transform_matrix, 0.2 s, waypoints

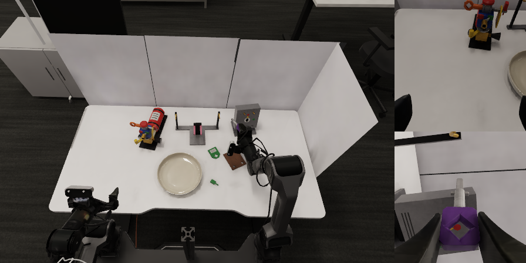R 459 -215 149, 96 22 -16, 18 -8 98, 32. L 108 303 238, 82 -2 -57, 0 -100 4, 100. Camera -153 -35 1028, 55 2 -83, 5 -100 1
right matrix: -0.200 0.178 0.964 0.459 0.973 -0.079 0.216 -0.215 0.115 0.981 -0.157 0.149; gripper: 0.032
left matrix: 0.568 -0.004 0.823 0.108 0.027 -0.999 -0.023 0.303 0.823 0.036 -0.567 0.238; gripper: 0.100

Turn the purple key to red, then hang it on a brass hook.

right matrix: -0.503 0.257 0.825 0.470 0.839 -0.087 0.538 -0.164 0.210 0.962 -0.172 0.173; gripper: 0.021
